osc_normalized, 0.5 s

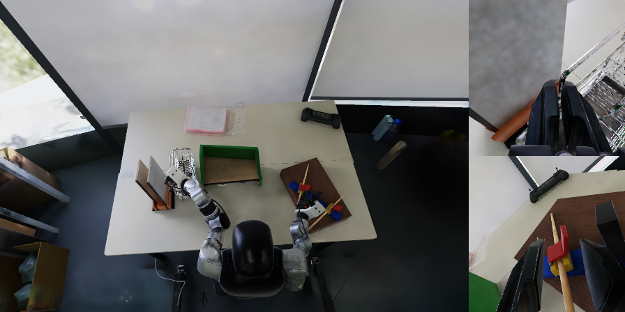R 278 -261 138, 89 -41 -20, -45 -71 -54, 29. L 372 323 161, 53 71 -46, 80 -60 -1, 4. Camera -99 42 1175, 49 0 -87, -3 -100 -2

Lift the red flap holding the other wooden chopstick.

[0.044, 0.019, -0.028, 0.024, 0.017, -0.024, 0.27, 0.002, -0.004, 0.002, 0.004, -0.004, 0.003, 1.00]
